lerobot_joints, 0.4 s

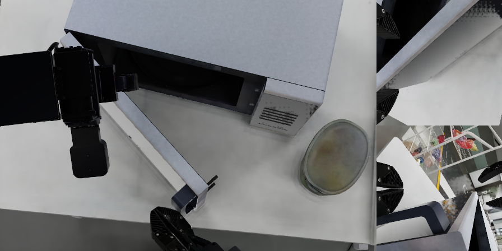R joints -10 -38 88 -107 -32 -19 -33, 220 99 172, 66 70 -27, 64 -71 -30, 0. L joints 86 116 78 -124 -31 -12 -74, 422 213 298, 33 6 -94, -19 98 0, 79. Camera 141 35 1174, 25 2 -97, 9 -100 0
{"right_j1.pos": -10.4, "right_j2.pos": -37.8, "right_j3.pos": 87.8, "right_j4.pos": -107.3, "right_j5.pos": -31.6, "right_j6.pos": -19.0, "right_j7.pos": -33.1, "right_grip.pos": 0, "left_j1.pos": 86.0, "left_j2.pos": 115.9, "left_j3.pos": 77.7, "left_j4.pos": -123.9, "left_j5.pos": -31.2, "left_j6.pos": -12.2, "left_j7.pos": -73.6, "left_grip.pos": 80}

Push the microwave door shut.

{"right_j1.pos": -10.7, "right_j2.pos": -41.7, "right_j3.pos": 84.5, "right_j4.pos": -108.0, "right_j5.pos": -33.0, "right_j6.pos": -21.9, "right_j7.pos": -35.5, "right_grip.pos": 0, "left_j1.pos": 81.6, "left_j2.pos": 115.5, "left_j3.pos": 76.3, "left_j4.pos": -125.3, "left_j5.pos": -28.3, "left_j6.pos": -12.5, "left_j7.pos": -74.6, "left_grip.pos": 80}
